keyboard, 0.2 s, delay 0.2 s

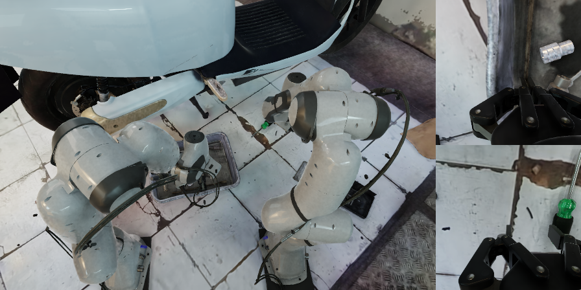R 307 1051 723, 4 100 4, -71 0 71, 67. L -71 1087 430, 3 99 -13, -22 13 97, 8. Camera 1113, 0 86 51, 100 0 0

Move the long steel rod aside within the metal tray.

R> a16 w20 L> a6 f1 w26 i1 x7
